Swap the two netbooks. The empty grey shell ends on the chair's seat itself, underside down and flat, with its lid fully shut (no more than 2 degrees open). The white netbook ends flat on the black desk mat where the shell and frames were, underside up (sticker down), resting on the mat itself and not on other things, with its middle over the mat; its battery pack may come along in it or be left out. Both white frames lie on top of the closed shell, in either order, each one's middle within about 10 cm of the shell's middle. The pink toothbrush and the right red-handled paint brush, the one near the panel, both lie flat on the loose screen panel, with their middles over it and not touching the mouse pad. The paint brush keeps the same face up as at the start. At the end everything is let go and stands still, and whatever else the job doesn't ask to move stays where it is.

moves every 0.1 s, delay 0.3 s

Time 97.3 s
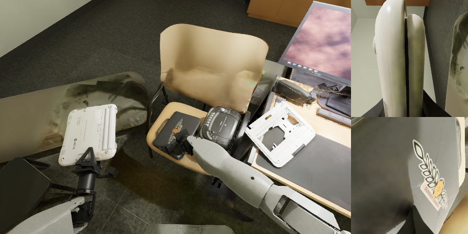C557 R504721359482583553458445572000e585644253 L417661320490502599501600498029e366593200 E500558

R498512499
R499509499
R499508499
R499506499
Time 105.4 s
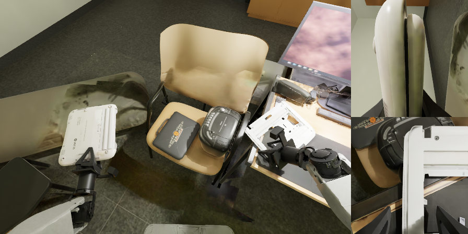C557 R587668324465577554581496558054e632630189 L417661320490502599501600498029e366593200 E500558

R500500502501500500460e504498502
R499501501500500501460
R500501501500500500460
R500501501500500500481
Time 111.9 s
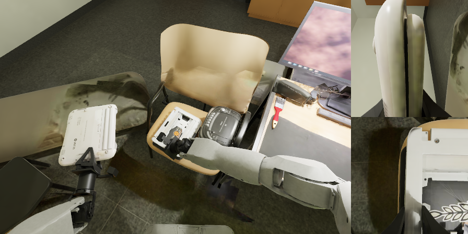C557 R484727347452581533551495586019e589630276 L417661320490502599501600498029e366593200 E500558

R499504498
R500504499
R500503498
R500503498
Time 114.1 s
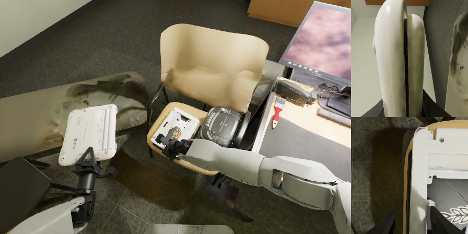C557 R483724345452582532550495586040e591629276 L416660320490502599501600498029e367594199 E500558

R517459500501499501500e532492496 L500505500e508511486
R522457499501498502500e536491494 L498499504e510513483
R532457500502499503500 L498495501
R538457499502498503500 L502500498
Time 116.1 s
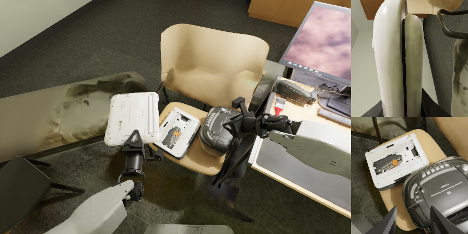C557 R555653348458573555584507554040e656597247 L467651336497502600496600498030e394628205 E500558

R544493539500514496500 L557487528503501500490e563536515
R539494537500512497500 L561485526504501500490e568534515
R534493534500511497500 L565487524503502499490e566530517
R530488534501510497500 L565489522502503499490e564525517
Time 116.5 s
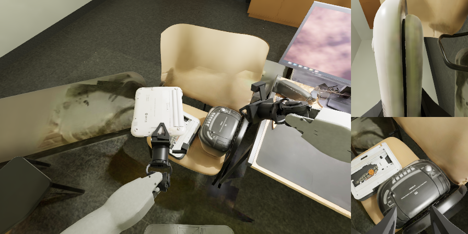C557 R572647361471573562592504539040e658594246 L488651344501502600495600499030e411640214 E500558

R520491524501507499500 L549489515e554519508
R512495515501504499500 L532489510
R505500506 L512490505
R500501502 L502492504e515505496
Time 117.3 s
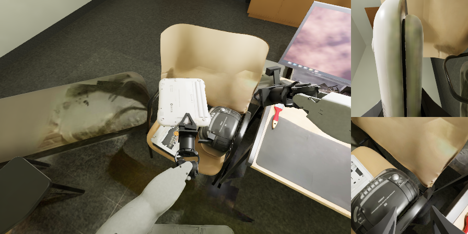C557 R586644374483574565597500525040e657595250 L509650353503499600495600501030e434650218 E500558

L507494498
L504495499
L500497500
hold
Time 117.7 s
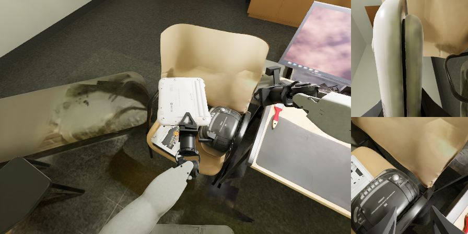C557 R586644374483574566597500525040e657595250 L512649352504499600495600501030e435650217 E500558

L498501501
hold
hold
hold
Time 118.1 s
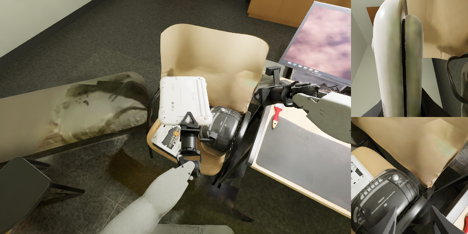C557 R586644374483574566597500525040e657595250 L512648352504499600495600502030e436650217 E500558

hold
B498497495
B494494489
B491490485
B488488483
L502501499 B486487482
B486486482
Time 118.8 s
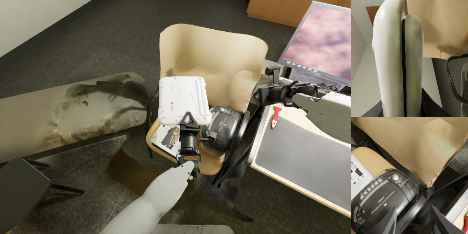C557 R586644373483573566597500524040e658595248 L513648352504498600495600502030e437650217 E500558

B485486481
B485486481
B485486482
B485486482
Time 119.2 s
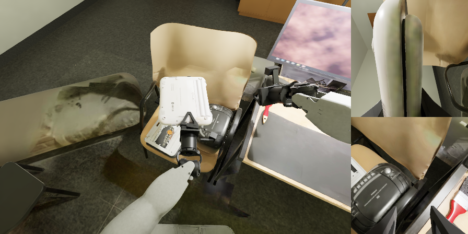C557 R585641371484573566597500523040e654592246 L511645351506499600495600502030e433647217 E500558

B485486482
B485486482
B485486481
B485487481
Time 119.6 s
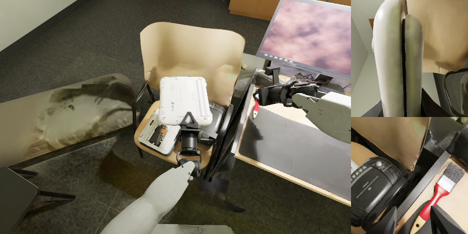C557 R590639370484574566597500523040e659590245 L516643350505499600495600502030e438646216 E500558

B485487482
B485487482
B485486482
B485486482
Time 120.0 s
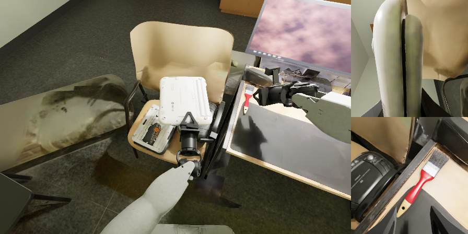C557 R589642369484574566597500523040e658593244 L515646348505498600495600502030e437648214 E500558

B485486482
B485486482
B485486482
B485486482
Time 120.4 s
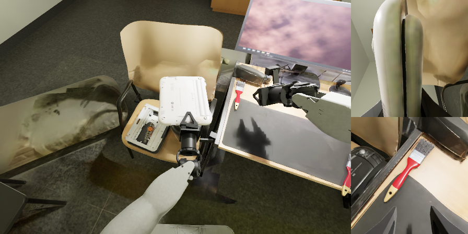C557 R589643368484574566597500523040e659594243 L516647348505498600495600502030e438649214 E500558

B485486481
B486486481
B486486482
B486486482
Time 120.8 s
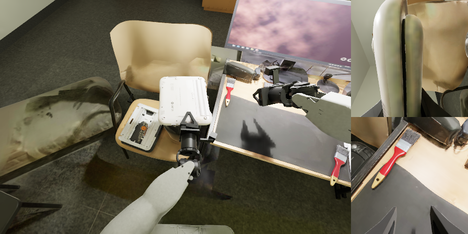C557 R589642369484574566597500523040e658593244 L515646349506498600495600502030e437649215 E500558

B485486482
B485486482
B485486482
B485486482
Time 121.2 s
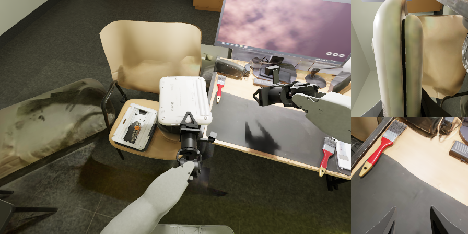C557 R591642368484574566597500524040e661593244 L517646347504498600495600502030e441649213 E500558

B485486482
B485486482
B485486481
B485486481
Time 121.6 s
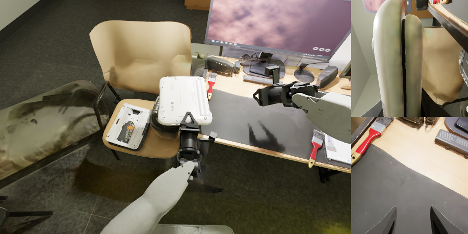C557 R590643367484574566597500523040e659593241 L516646346505498600495600502030e438649212 E500558

B485486481
B485486482
B486486482
B486486482
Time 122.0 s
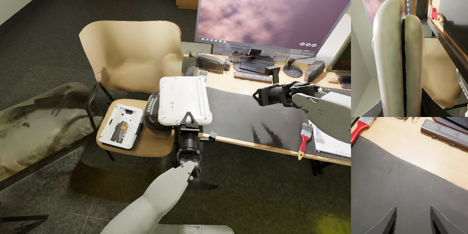C557 R585644369484574566597500523040e654595244 L511648348505498600495600502030e433650214 E500558

B486486482
B485486482
B485486482
B485485482
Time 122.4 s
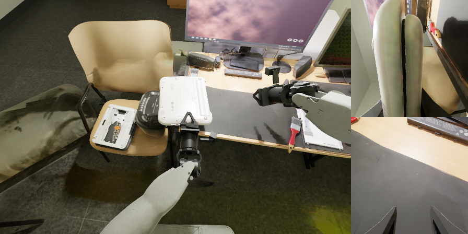C557 R588647365484574566597500523040e657598240 L514651345506498600495600502030e436653211 E500558

B485485482
B485485482
B485486482
B485486481
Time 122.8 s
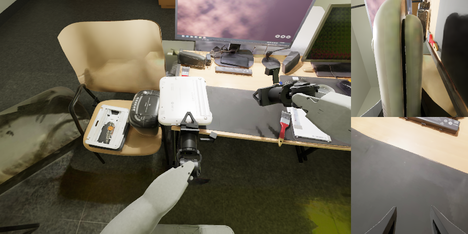C557 R587640369484574566597500524040e657591244 L514644348505498600495600502030e437646213 E500558

B486486482
B486486482
B486486482
B486486482
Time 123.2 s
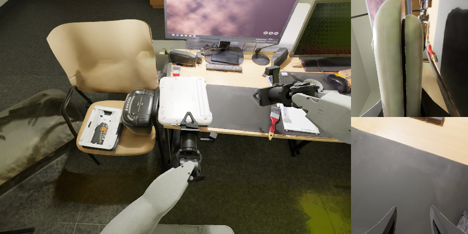C557 R588641366484574566597500523040e657592240 L514645345506498600495600502030e436648212 E500558

B485486481
B485485481
B485485482
B485485482
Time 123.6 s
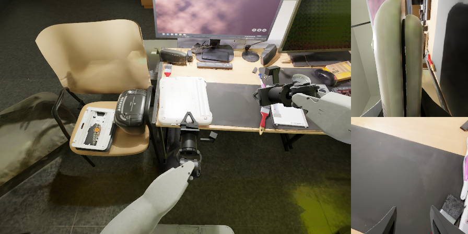C557 R587642368484574566597500523040e656593243 L513646347505498600495600502030e435648214 E500558

B485485482
B486486482
B486486482
B486486481
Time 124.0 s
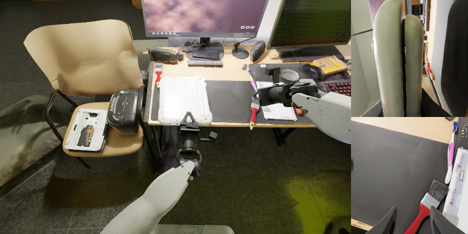C557 R588639368484574566597500524040e658590243 L514643347505498600495600502030e437645213 E500558

B489489487
B492492492
B496495497
L499501501
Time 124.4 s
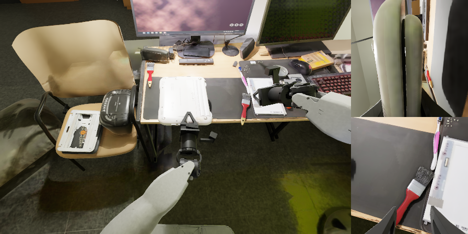C557 R588642370483574566597500524040e658593246 L514646348504498600495600502030e437648214 E500558

L498501501
L498501501
hold
hold
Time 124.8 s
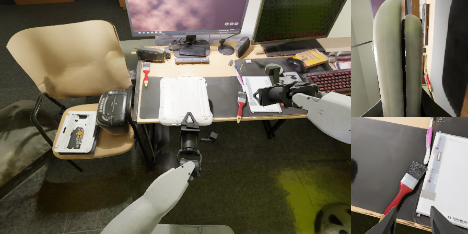C557 R587642370484574566597500524040e658593245 L514646348505499600495600502030e437649214 E500558

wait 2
L500507500
L499513500
L496523501e518505483
L495532501e523506479
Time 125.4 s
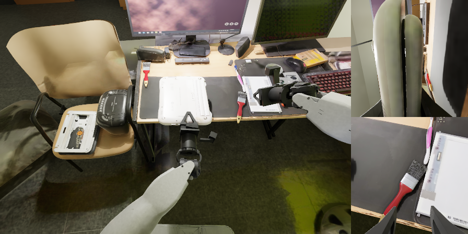C557 R587642370484574566597500524040e658593245 L513646349504498600495600502030e438649213 E500558

L496539499
L499540497
L501532498
L500523499e515503490
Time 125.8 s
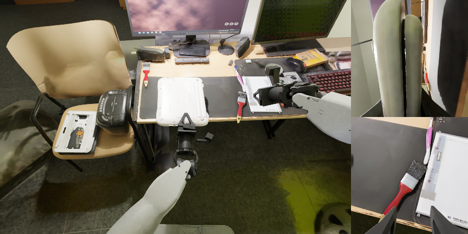C557 R587642370484574566597500524040e658593245 L510654350503496600494600504030e442650209 E500558

L499515500e516503491
L501512499
L505512498
L505513498
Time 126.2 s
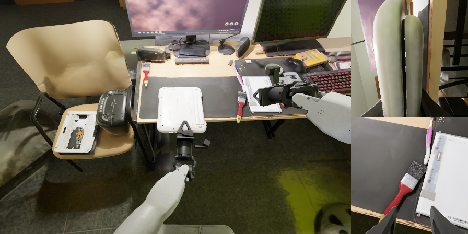C557 R587642370484574566597500524040e658593245 L509665350504499600494600502030e446650206 E500558

L504511498
L503510498e508502495
L502509498e507501495
L502509497
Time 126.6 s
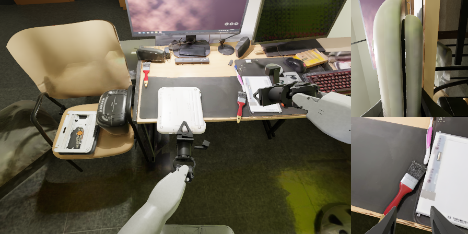C557 R587642370484574566597500524040e658593245 L510667350504496600494600504030e449651205 E500558

L503508496
L503508497
L503508497
L502508498
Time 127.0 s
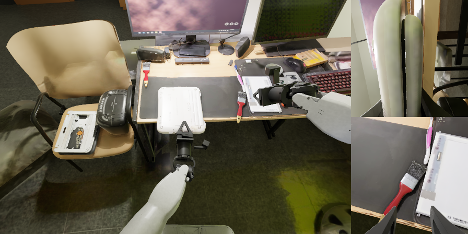C557 R587642370484574566597500524040e658593245 L510667350504496600494600504030e450651205 E500558

L502507498
L502506498
L501506498
L501506499
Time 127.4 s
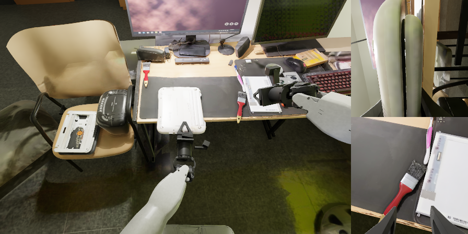C557 R587642370484574566597500524040e658593245 L510667350504496600495600504030e450651205 E500558

L500506499
L500505499
L500505499
L500505499
L499504500
L499504500
L499503500
L499503500
L499503500
L499503500
L499502500
L499502500
L500502500
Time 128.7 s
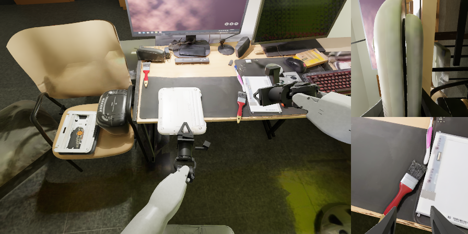C557 R587642370484574566597500524040e658593245 L511668350504497600495600503030e450651204 E500558

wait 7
L499501500500500501540
L499501500500500501540
L499501500500500500540
L499510500497500499528
L498516499495500500513
L499515497495500500506
L500512497497500500500
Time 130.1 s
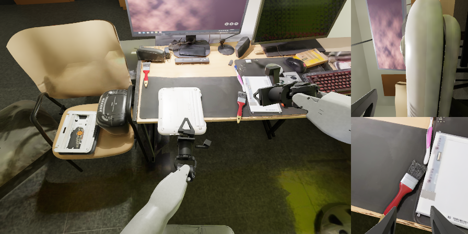C557 R587642370484574566597500524040e658593245 L511663350504492600495600508076e450651205 E500558

L500508498
L500505499
L500503492
L500502485
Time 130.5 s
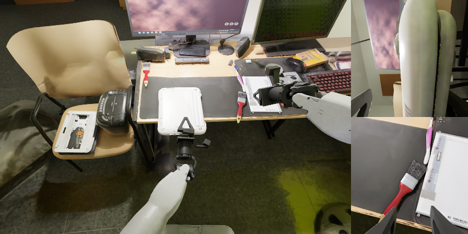C557 R587642370484574566597500524040e658593245 L510665351504494600495600506081e450651205 E500558

L500503471
L498503461
L498503456
L498505456e496493459
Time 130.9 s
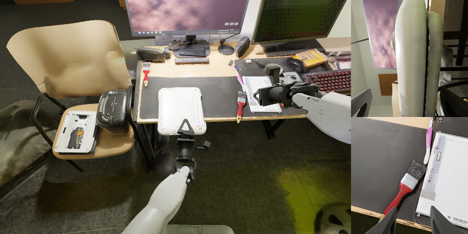C557 R587642370484574566597500524040e658593245 L510665346504495600496600505081e449650200 E500558

L499503468499500501460e502495467
L499503477499500500460
L501501490500500499460
L501498498501500500460
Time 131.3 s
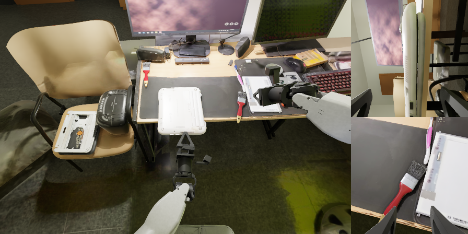C557 R587642370484574566597500524040e658593245 L509667330504496600494600504068e446648189 E500558

L501499501501500500469
L500499501500500500486
hold
hold
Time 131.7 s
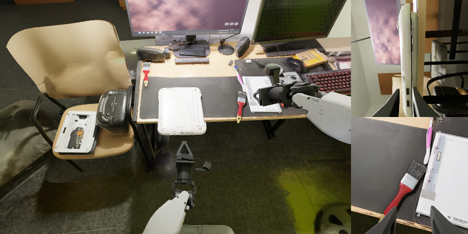C557 R587642370484574566597500524040e658593245 L509667327504497600495600504000e446647185 E500558

hold
hold
R500503506 L499501505
R500505512500501500500 L498502509
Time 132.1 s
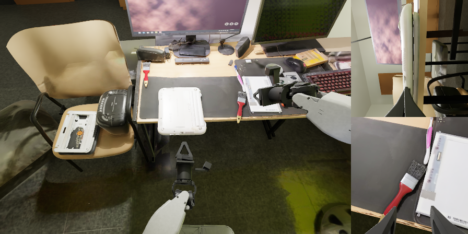C557 R587642370484574566597500524040e657593246 L509667327504496600495600504000e446648185 E500558

R499508524499502500496 L495503517
R496510532499502501500 L493505522
R495510537500502501500 L495505524e508505516
R496510537500502500500 L498503525e510505517
R496510536500502500500 L501502524
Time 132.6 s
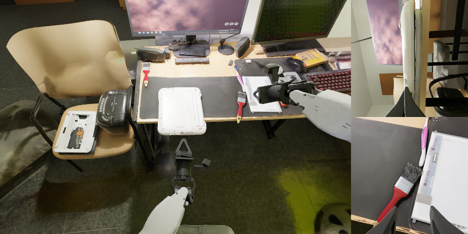C557 R589646377486575565598500521036e654596250 L508667333504495600494600505000e447648188 E500558

R496509537500503500500e479503528 L501501526
R496509537e478501529 L498501528
R497506539501502501500 L496501529
R498504540501503501495 L497501529
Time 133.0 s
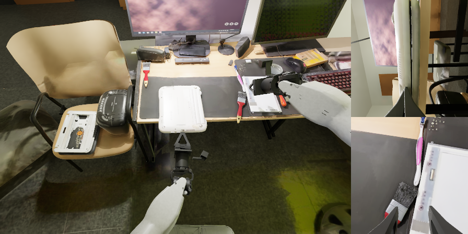C557 R589651390489576564598500518036e645600260 L508667341505495600494600505000e450650195 E500558

R497507538500503500495 L498502528
R495509537500502500495 L498502528
R494510536500502500500 L498501527
R495508532 L498501525
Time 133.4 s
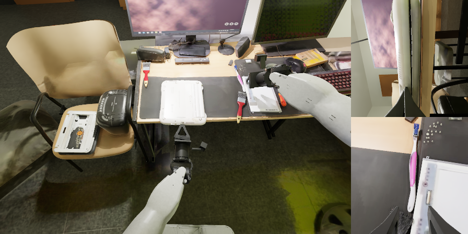C557 R590655405491576565599500513031e636600270 L507667351505495600494600505000e452651203 E500558

R496504529500502500500 L498501522
R496502520 L498501516
R498501514 L498501511
R498501506e497495506 L498501506
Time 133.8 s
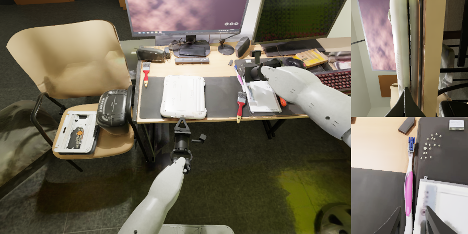C557 R589659416492577564599501511029e627601279 L507667360505495600494600505000e454651209 E500558

R499500503e501496503 L499501504
R500497502 L499501503
R502497502 L498501503
R502497502 L498501502
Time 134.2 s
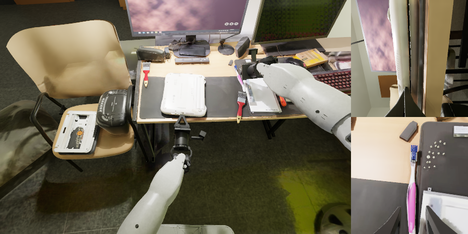C557 R587661419492577563599501512029e623600283 L507667362505495600494600505000e455651212 E500558

R501498502 L498501502
L499501502
L498501502
hold
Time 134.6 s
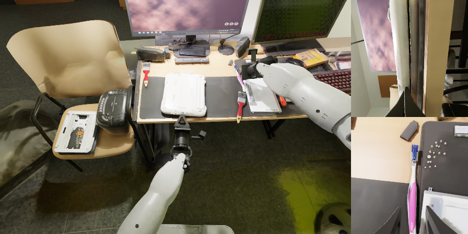C557 R587660420492577564599501511029e623599283 L507667362505495600494600505000e455651212 E500558

hold
hold
hold
R499504504 L500501494
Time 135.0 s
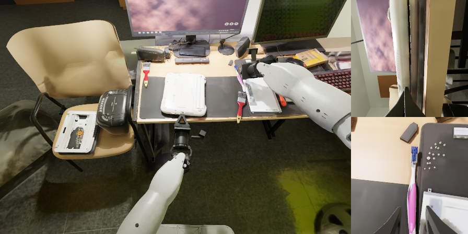C557 R587660420492577564599501511029e623599283 L507668362505496600495600505000e455651212 E500558

R498506509500501500500 L500501488
R497510517500502500500 L499502476500500500514
R490513522500502500500 L501503465500501500507
R486516523 L500503460499501501528
R486516522500501500500 L501500459499501501522
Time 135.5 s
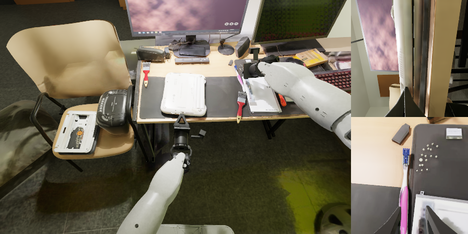C557 R591661423494576564600500508029e619599286 L507666361503495600496600505001e454651209 E500558

R490515516 L502493461500501501540
R493515511 L502490463500501501534
R495513505 L502492467500501500540
R499510501 L502494470500501500528
